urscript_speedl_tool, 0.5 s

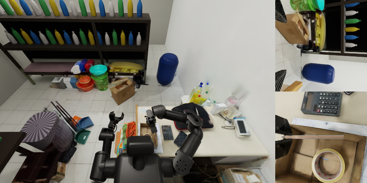R 159 1046 524, 19 97 15, -96 21 -17, 8. L -200 1092 718, 15 26 95, 99 -1 -15, 95. Camera 1186, 1 73 69, 100 -1 0

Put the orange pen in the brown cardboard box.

speedl(in_tool([0.011, 0.037, 0.161, 0.00, 0.00, -0.05]), a=5) # right
rq_move(255) # right
speedl(in_tool([0.000, 0.000, 0.000, 0.00, 0.00, 0.00]), a=5) # left
rq_move(0) # left
